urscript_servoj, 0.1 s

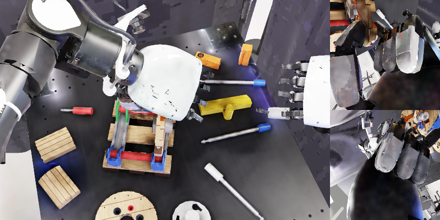R joints -32 -29 51 -67 44 -28, 391 -206 161, 1 26 -97, -42 -88 -24, 52, tips 31 109 73, 32 32 80, 25 75 6, 39 75 -6, 52 74 -22. L joints 3 -95 110 121 -83 1, 473 -12 149, 0 3 -100, -38 -92 -2, 12, tips 24 -86 66, 22 -47 69, 23 -72 9, 39 -70 -3, 56 -67 -12. Camera 171 74 698, 47 -14 -87, -29 -96 0
servoj([-0.5605, -0.5063, 0.8949, -1.1612, 0.7605, -0.4876]) # right
rq_move(115) # right
set_thumb([0.031, 0.109, 0.073]) # right
set_index([0.032, 0.032, 0.080]) # right
set_middle([0.025, 0.075, 0.006]) # right
set_ring([0.039, 0.075, -0.006]) # right
set_little([0.052, 0.074, -0.022]) # right
servoj([0.0566, -1.6545, 1.9279, 2.1147, -1.4556, 0.0095]) # left
rq_move(223) # left
set_thumb([0.024, -0.086, 0.066]) # left
set_index([0.022, -0.047, 0.069]) # left
set_middle([0.023, -0.072, 0.009]) # left
set_ring([0.039, -0.070, -0.003]) # left
set_little([0.056, -0.067, -0.012]) # left

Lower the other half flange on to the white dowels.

servoj([-0.5638, -0.5085, 0.8967, -1.1580, 0.7649, -0.4878]) # right
rq_move(98) # right
set_thumb([0.031, 0.108, 0.073]) # right
servoj([0.0731, -1.6691, 1.9439, 2.1100, -1.4521, 0.0235]) # left
rq_move(255) # left
